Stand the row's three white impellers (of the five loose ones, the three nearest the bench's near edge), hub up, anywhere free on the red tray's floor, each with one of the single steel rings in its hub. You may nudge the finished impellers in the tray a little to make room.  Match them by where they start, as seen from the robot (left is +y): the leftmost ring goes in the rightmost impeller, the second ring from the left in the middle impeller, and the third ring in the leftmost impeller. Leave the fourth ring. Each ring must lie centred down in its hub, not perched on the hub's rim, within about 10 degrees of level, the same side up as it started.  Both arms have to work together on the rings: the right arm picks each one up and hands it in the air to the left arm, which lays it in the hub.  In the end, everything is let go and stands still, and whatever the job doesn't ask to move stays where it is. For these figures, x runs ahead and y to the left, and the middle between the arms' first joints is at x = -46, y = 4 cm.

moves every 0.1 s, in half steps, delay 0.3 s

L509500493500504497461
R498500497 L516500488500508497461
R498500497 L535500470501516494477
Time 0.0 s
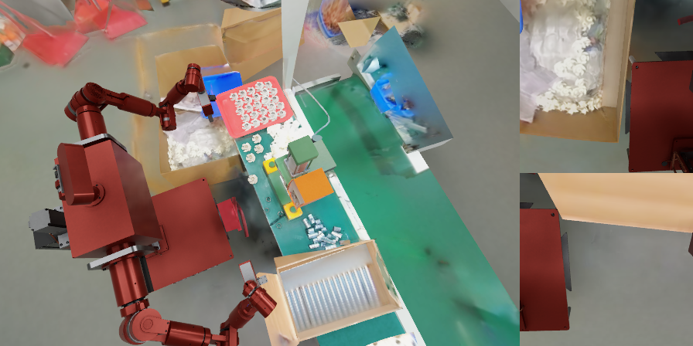C572 R495796225503600498535497406094e472767186 L438796421501600497534497406094e396769410

L553498454501522492495
L569498438501530489500
L580498430502536486500
L584498426502536483500
L583498427502536483500
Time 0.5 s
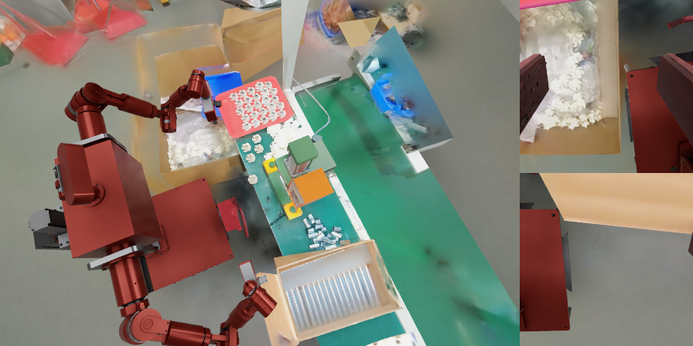C572 R495796225503600498535497406094e472767186 L450797410507600497516496401058e400768406

L581498429502536486500
L582498430502536486500
L571500439502532486500e522476503
L559504449501526489500e518478506
L534514476501512494500
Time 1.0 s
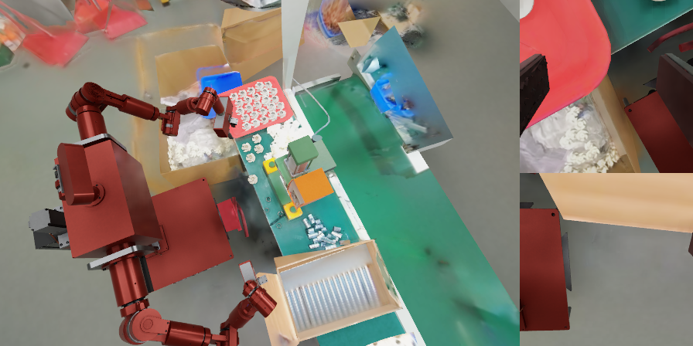C572 R494796225503600498535497406094e472767186 L473796389521598493479498402057e406764401

L513522495
L504514502
L500504503
hold
L498500504
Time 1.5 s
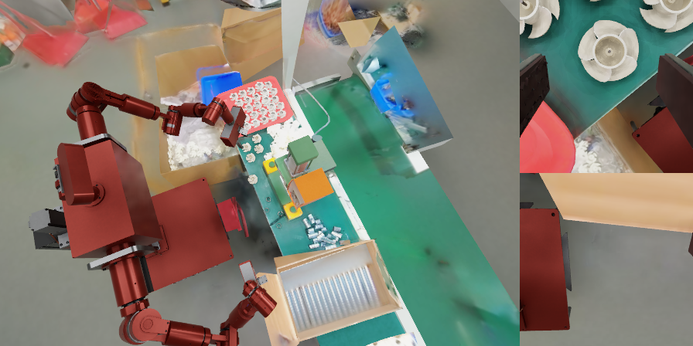C572 R494796225503600498535497406094e472767186 L482799382525596491468499405057e408762401

L499500506
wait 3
L502512496
L507526492
L510540490
L513550490
L511544494e495502509
L508534497e498498514
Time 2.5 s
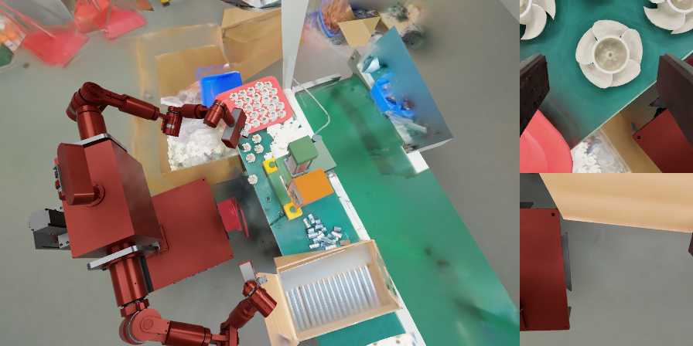C572 R494796225503600498535497406094e472767186 L484806381525596491468500405057e407763401

L503518500501500502483
L500502500500500500483
L500500500500500500493
L500500500500500500495
L500500500500500500495
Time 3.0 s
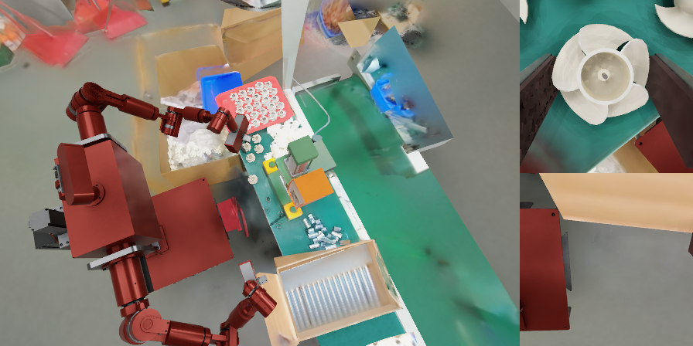C572 R494796225503600498535497406094e472767186 L485812380525596491468500405045e406764401

L501500502500500500495
L501488502500500500505
L500476500
L496454514500496500500
L490438526500494500500
L475462565500484500500
L462492601500476500500
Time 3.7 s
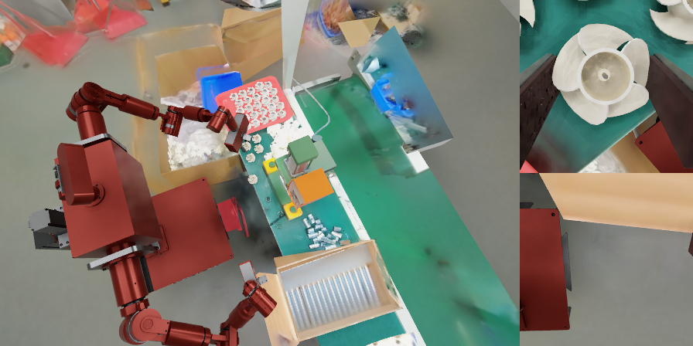C572 R494796225503600498535497406094e472767186 L484806381525596492469500405045e406763404

L456502613500474500500
L457502607500474500500
L456502609501472502500
L457502610500472500500
L458502609500474500500
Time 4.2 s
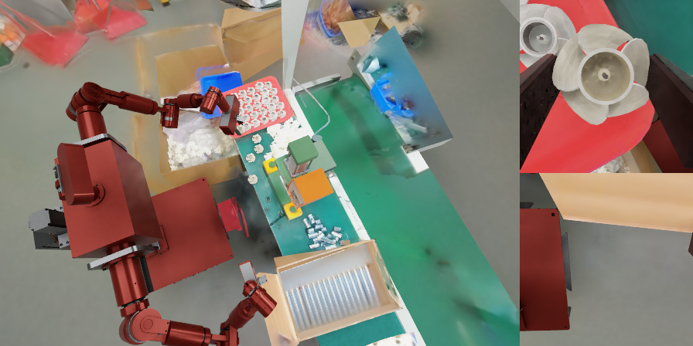C572 R494796225503600498535497406094e472767186 L475801405527596497488500401045e400764413

L457502610500474500500
L462502594500476500500
L467502584500480500500
L481510550500488500500
L490518520
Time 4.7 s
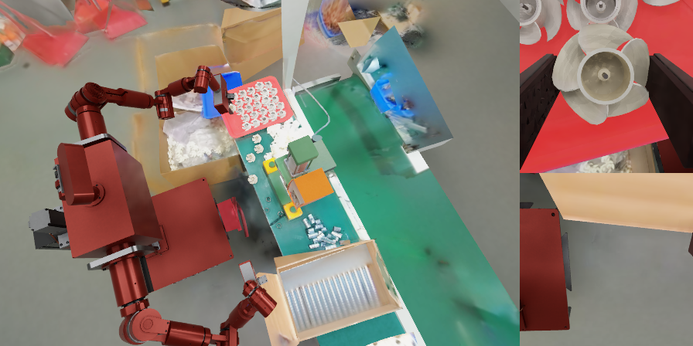C572 R494796225503600498535497406094e472767186 L464802434526596503514500401045e390766424

L497512505
hold
hold
hold
L501508502
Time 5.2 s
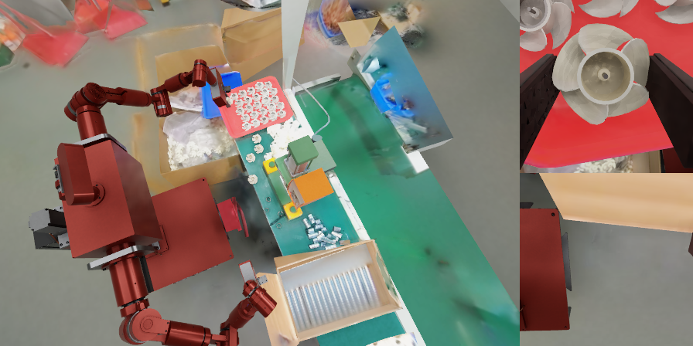C572 R494796225503600498535497406094e472767186 L461804440526596504519499402045e386766427

L500514503
L498520501
L500524500
L500522500
L500520500
L500510500500500500514
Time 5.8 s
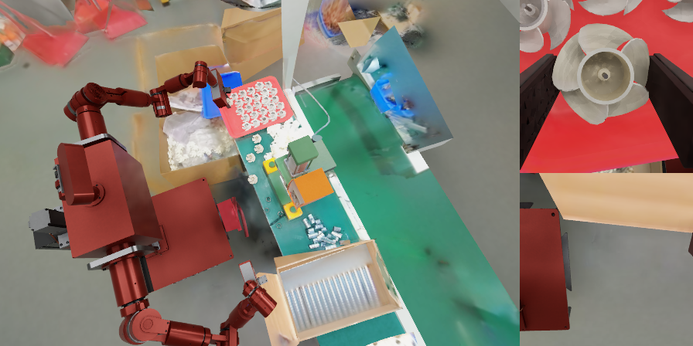C572 R494796225503600498535497406094e472767186 L461808441526596504519499402045e385767426

L500502500500500500506
hold
hold
hold
hold
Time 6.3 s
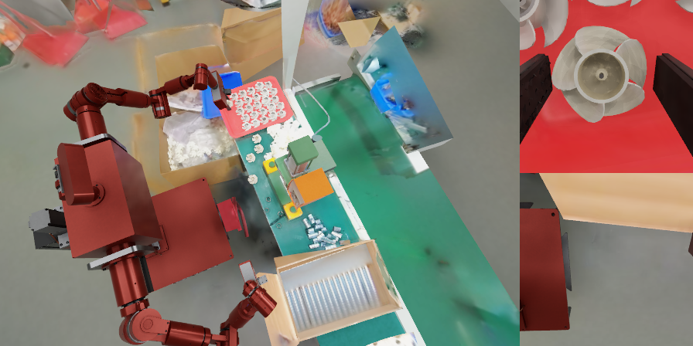C572 R494796225503600498535497406094e472767186 L461811441526596504519499402052e384768426

hold
L500488500
L500474500
L504452486500500500504
L509434470
L524458430
L537486398
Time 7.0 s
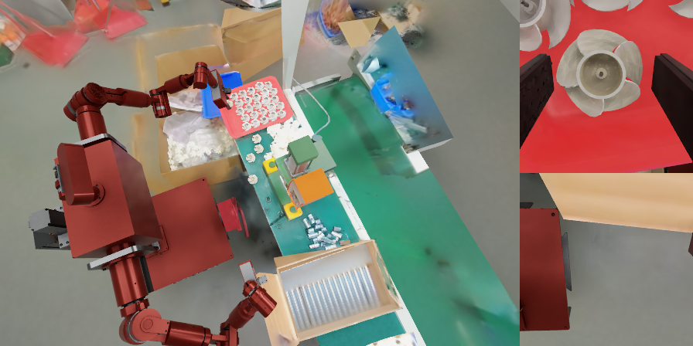C572 R494796225503600498535497406094e472767186 L461805440526596505519500402054e387767424

L539498385
L539498385
L539498385
L538496386
L538496386
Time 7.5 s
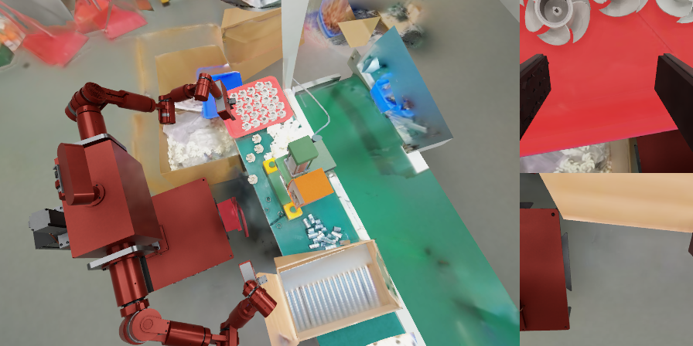C572 R494796225503600498535497406094e472767186 L470799414526596504519499402056e398766413

L539496388
L539498385
L538496386
L534498397e535468460
L532498408e531464475
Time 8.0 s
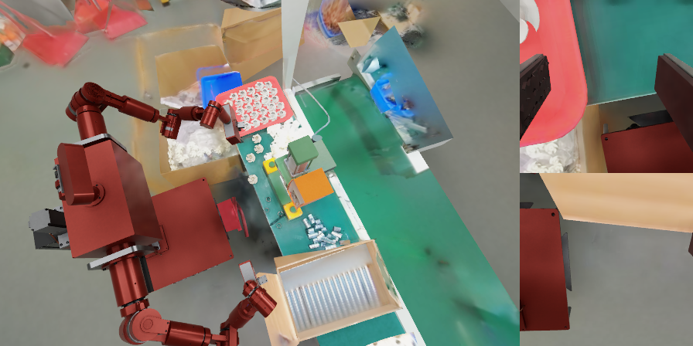C572 R494796225503600498535497406094e472767186 L481799383526597504519499402056e408763396

L521510453
L511522489
L503516500
Le504492515
Le505492516
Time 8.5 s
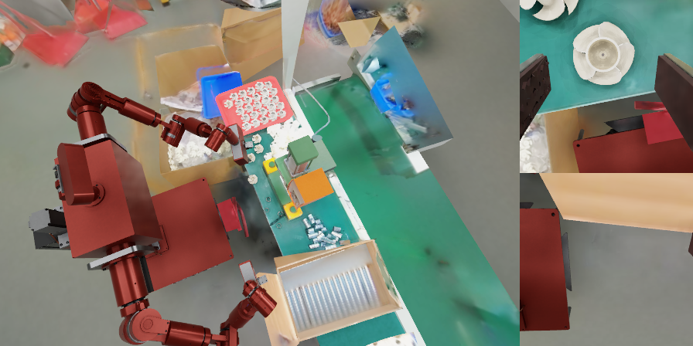C572 R494796225503600498535497406094e472767186 L488801366526596504519499402056e415758388

hold
hold
hold
L504510499
L509520498
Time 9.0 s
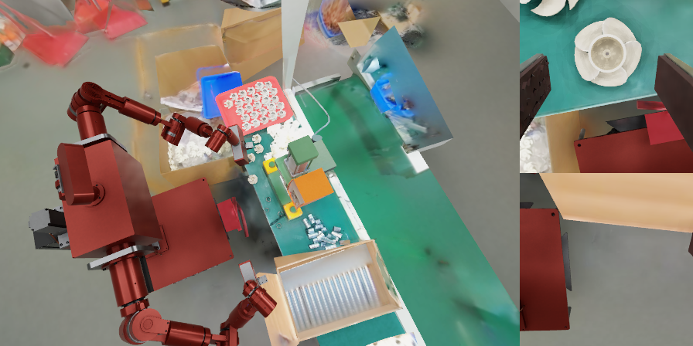C572 R494796225503600498535497406094e472767186 L488802366526596504519499402056e414758389

L510532500
L513540500e502494522
L510534500e504490525
L505526503
L501514502500498500484
L501502502500498500484
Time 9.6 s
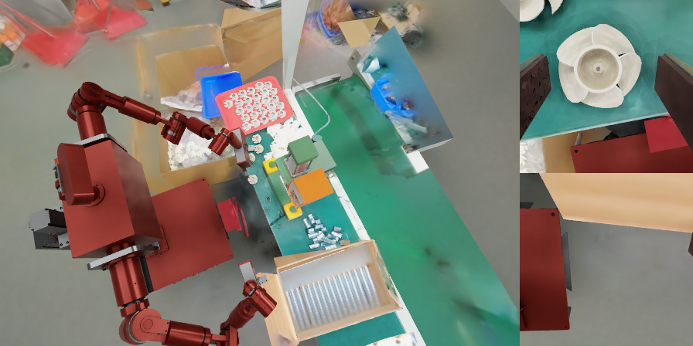C572 R494796225503600498535497406094e472767186 L490810366526596504519499402056e414758391

L500500500500500500493
L500500500500500500495
L500500500500500500495
L500500500500500500495
L500488500500500500505
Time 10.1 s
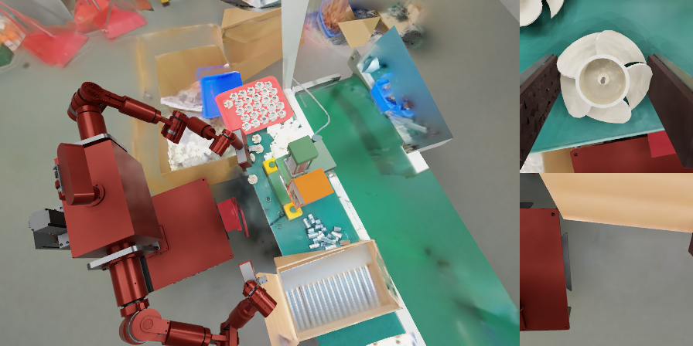C572 R494796225503600498535497406094e472767186 L491811366526596505519499402045e415756393

L500476500
L496454514
L490438526e512472534
L475462565e492490565
L462490601
L456504609
L456504609
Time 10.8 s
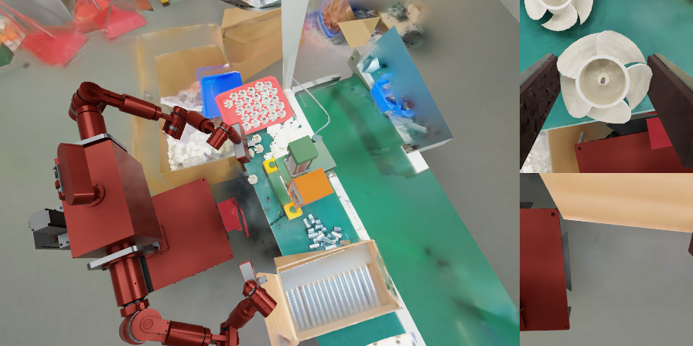C572 R494796225503600498535497406094e472767186 L488800372527596504519499402045e414755399

L456504609
L456504609
L454502610
L455502611
L461502599
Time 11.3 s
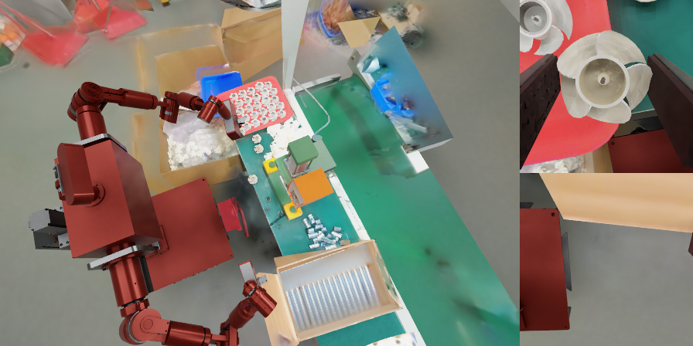C572 R494796225503600498535497406094e472767186 L476801402527596505519499402045e402758420

L465502581e457502536
L480510549e473508514
L492520519
L497512505
hold
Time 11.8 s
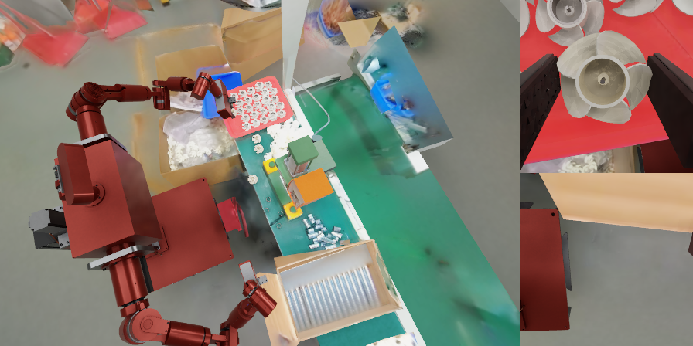C572 R494796225503600498535497406094e472767186 L467802425526596505520499402045e390759432

hold
hold
L503506500
L504514499
L503522498
L502526499
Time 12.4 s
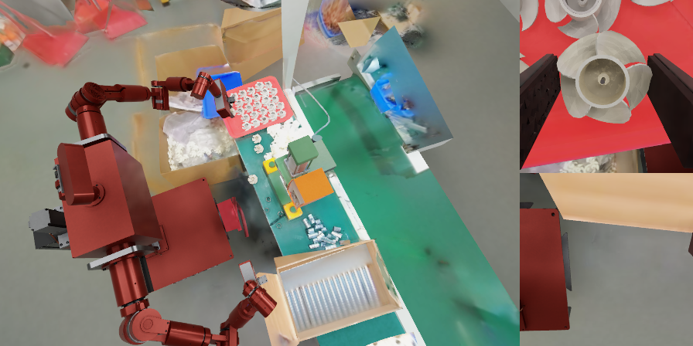C572 R494796225503600498535497406094e472767186 L467804425526596504519499402045e388760433

L499522498
L497518500
L500510500500500500514
L500504500500500500506
hold
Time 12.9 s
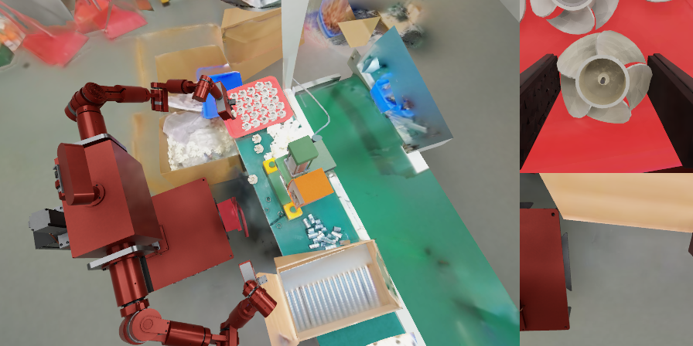C572 R494796225503600498535497406094e472767186 L467809425526596504520499402045e387762432

hold
hold
hold
hold
L500486500
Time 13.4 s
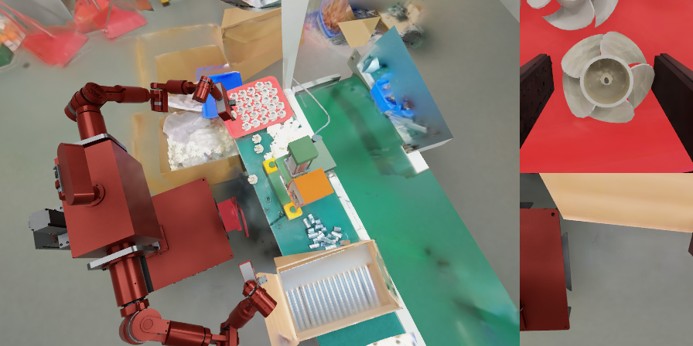C572 R494796225503600498535497406094e472767186 L467810425526596504520499402052e387762432

L500474500
L504454486500502500504
L508438471
L518460432500504500500
L528488397500506500500
L531498384500506500500
L531496387500506500500
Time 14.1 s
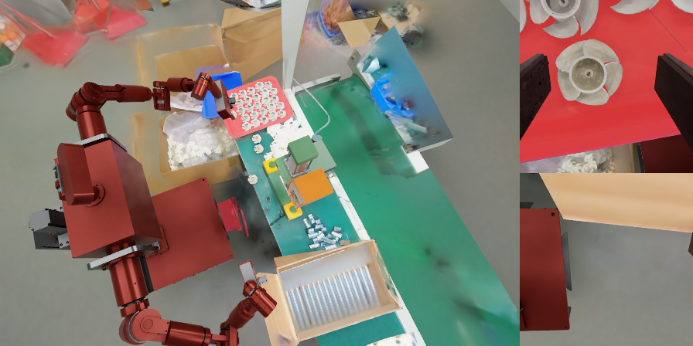C572 R494796225503600498535497406094e472767186 L470800414526596504517499401056e395759427

L529496385500508500500
L531496387500508500500e545502419
L531496387500506500500e543498415
L529498385500506500500
L528498384500508500500
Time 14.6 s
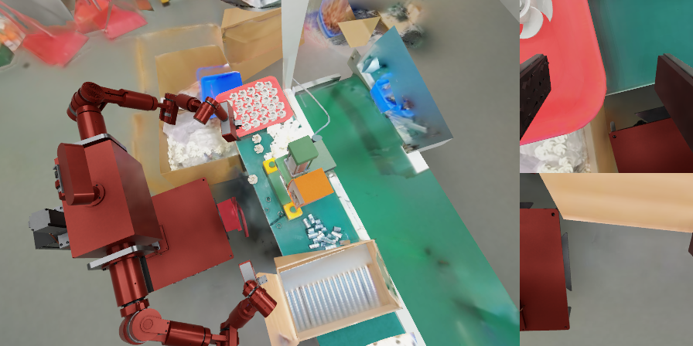C572 R494796225503600498535497406094e472767186 L477799386526596502511499401056e406759411

L528496387500508500500
L531494387500506500500
L531494387499506498500
L526498401499506498500
L523502413500504500500
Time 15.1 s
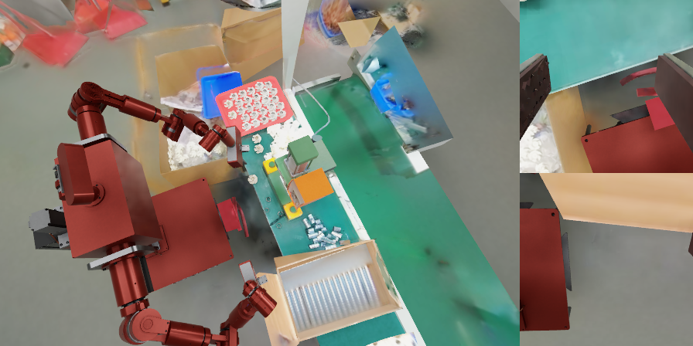C572 R494796225503600498535497406094e472767186 L485799356526597501506500400056e416755390

L516512452e514474476
L510520487
L504514499
hold
hold
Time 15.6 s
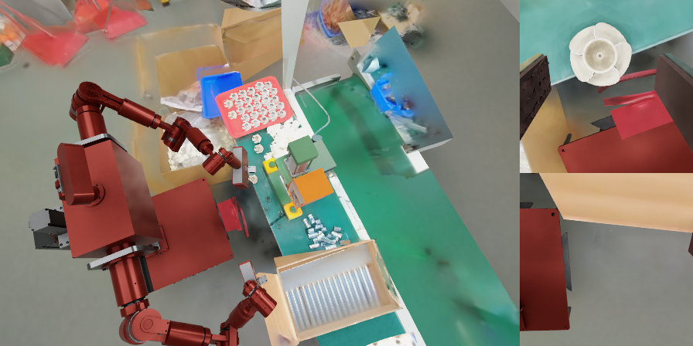C572 R494796225503600498535497406094e472767186 L491801338526596500502499400056e421748378

hold
L502512499
L504522499
L507532499
Re508488481 L510540500
Re509484475 L508536501
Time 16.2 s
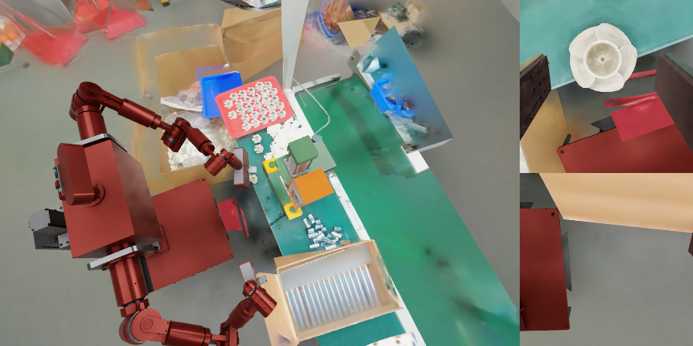C572 R494796225503600498535497406094e473767186 L491803338526596500503499400056e421749377

L506526501
L503512500500502500484
L500502500500502500484
L500500500500500500494
L500500500500500500495
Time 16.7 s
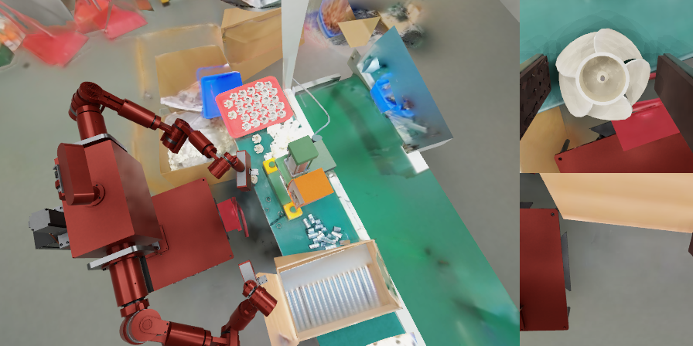C572 R495795225503600498536497407094e473766184 L493811338526596500502500400046e420750377

L500500500500500500495
L500500500500500500495
R499492508500500500460 L500488500500500500505
R498482517500500500460 L500476500
R497472545501490502460e534474534 L497456512
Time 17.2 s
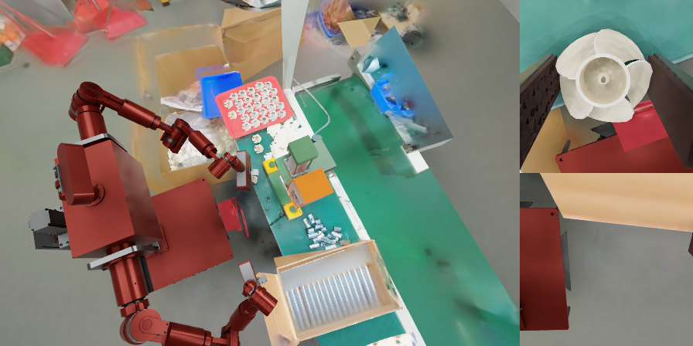C572 R494796225503600498536497407094e475764185 L493811338527596500502500400045e420749377

R499464570501482502468e545466554 L494438525500498500500
R503460592501472502482 L482462565500494500500
R503460607502464503494 L474492599500492500500
R505470616506460501500 L469504613501492502500
R507484616506460501500 L469504613500492500500
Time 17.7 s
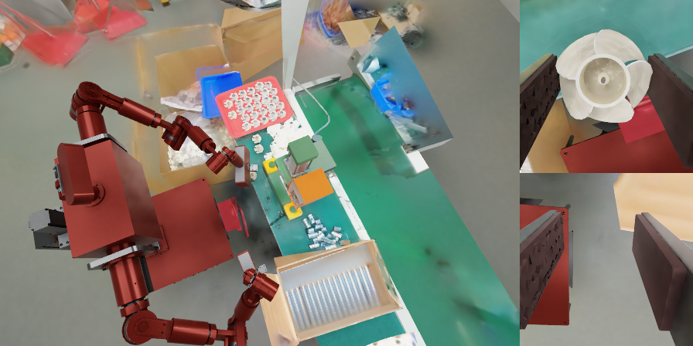C572 R494788239501600498547498412031e481759196 L491800344527596500503499400045e420749384

R515508613506462498500 L470502610500492500500
R519528612508462494500 L468504614501492502500
R520536609508464494500 L468502612500492500500
R520538609509464495500 L468502614500492500500
R520538609509464495500e478508563 L468502612500492500500e456516557
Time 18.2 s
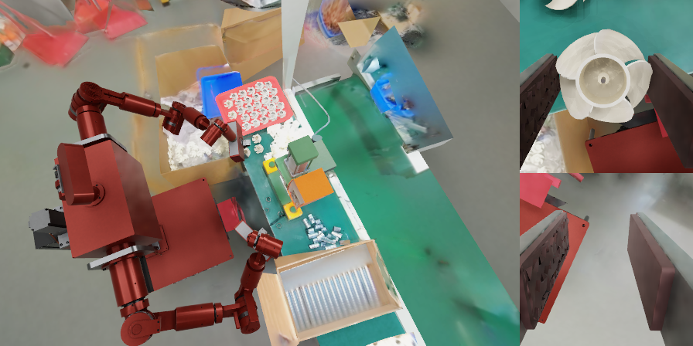C572 R497787270502600505576502435029e486752217 L483801375526596502511499401045e412756404

R521536608509464493500e473508569 L470502610501492502500e455514553
R518538610509464493500 L471504596501492502500
R518538610509464495500 L475502585502494499500
R535534577506478498500 L485512550
R550530545502492499500e485484545 L495518519
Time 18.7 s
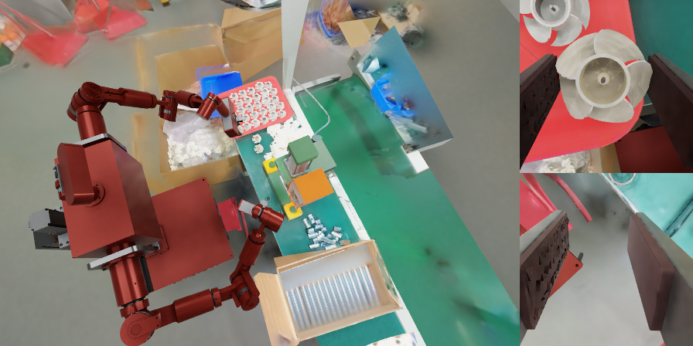C572 R502798300504599514594501466029e482752232 L475801404526597504518500402045e401759420

R530528519e481502530 L498512504
R503528508 L498504501
R500516500
hold
hold
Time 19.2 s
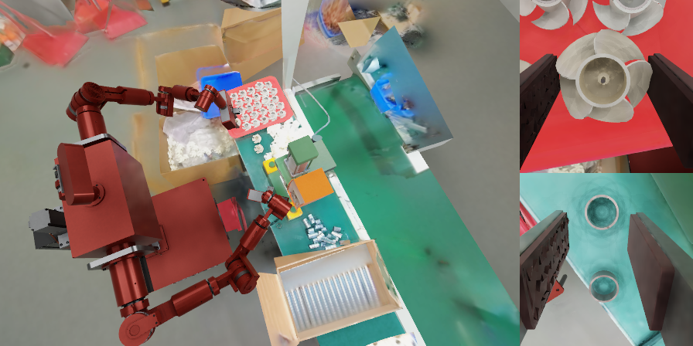C572 R510806312504598517597500476029e479749241 L473804410526596505519500402045e396760425

hold
R502508499 L503508500
R503514498 L503516500
R503518498 L502520499
R502520499 L500524500
R500518500e485516507 L500522500
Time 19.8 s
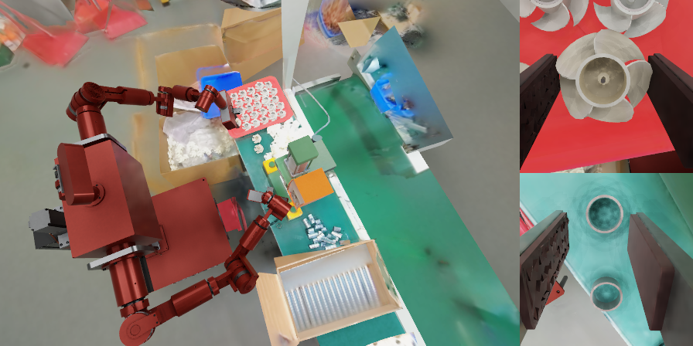C572 R510808312504598517597500476029e478751241 L473806411526596505519500402045e396761425

R500514500e483516508 L500518500
R500508500 L500510500500498500514
L500502500500498500506
hold
hold
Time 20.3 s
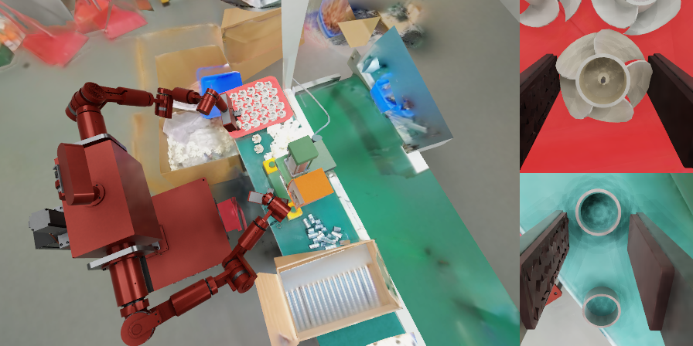C572 R511812311504598517597500476029e476753242 L473810411526596505519500402054e395762424

hold
hold
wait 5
R500500500500500500485 L500490500
R500500500500500500485 L500478500
R500500500500500500494 L503452490499508496474
